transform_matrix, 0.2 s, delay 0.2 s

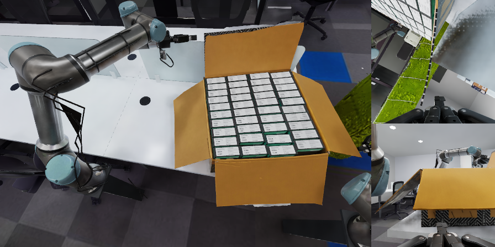R 341 -624 83, -22 98 0, 98 22 0, 0. L 662 171 378, 22 -97 -5, 84 21 -50, 0. Camera -62 20 879, 46 18 -87, 19 -98 -10
right matrix: 0.004 0.976 -0.219 0.341 -0.004 0.219 0.976 -0.624 1.000 -0.003 0.005 0.083; gripper: 0.000
left matrix: -0.497 0.840 0.220 0.662 -0.070 0.214 -0.974 0.171 -0.865 -0.499 -0.048 0.378; gripper: 0.000

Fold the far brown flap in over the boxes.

right matrix: 0.003 0.976 -0.220 0.341 -0.003 0.220 0.976 -0.624 1.000 -0.002 0.003 0.083
left matrix: -0.497 0.842 0.210 0.665 -0.065 0.205 -0.977 0.147 -0.866 -0.499 -0.048 0.377
